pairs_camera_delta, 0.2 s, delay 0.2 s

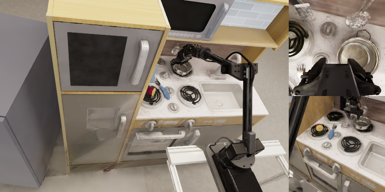R 156 -156 1049, -34 21 92, 90 -19 38, 41. Camera 767, 22 -59 -78

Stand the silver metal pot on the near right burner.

position x=+4 y=+0 z=+3 rotation rx=-1.2 ry=+0.2 rz=+0.2 grip=+1
